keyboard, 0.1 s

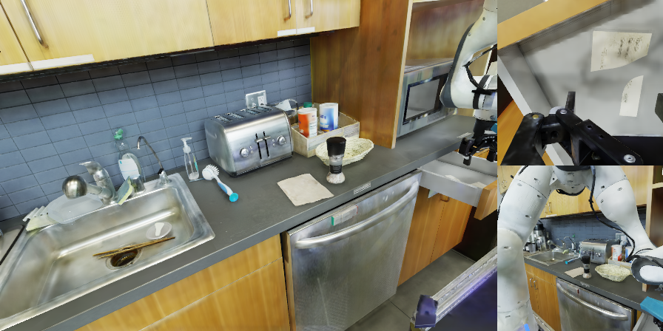R 775 474 794, 2 100 2, -100 2 -5, 81. Camera 435, -6 42 90, 99 14 0

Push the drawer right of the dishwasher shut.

> d6 r6 s11 q2 x1
